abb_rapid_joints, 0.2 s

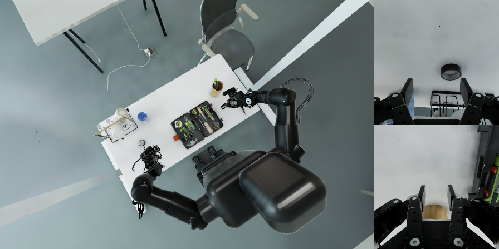R joints 87 -32 -45 79 -28 15 -21, 373 -293 86, 20 0 -98, 7 100 1, 36. L joints -89 33 67 -91 22 24 4, 386 367 94, 51 8 -86, -15 99 0, 69. Camera 259 119 1180, 13 -7 -99, -53 -85 -1
T_ROB_R: MoveAbsJ [87.4,-31.7,-45.1,79.4,-27.6,14.6,-20.8], vmax, fine, tool0;
T_ROB_R: g_MoveTo 36.1;
T_ROB_L: MoveAbsJ [-89.4,33.0,67.2,-91.2,22.1,24.4,4.1], vmax, fine, tool0;
T_ROB_L: g_MoveTo 69.0;

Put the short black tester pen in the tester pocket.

T_ROB_R: MoveAbsJ [87.2,-36.3,-46.7,82.1,-30.1,12.3,-19.1], vmax, fine, tool0;
T_ROB_R: g_MoveTo 35.9;
T_ROB_L: g_MoveTo 70.0;
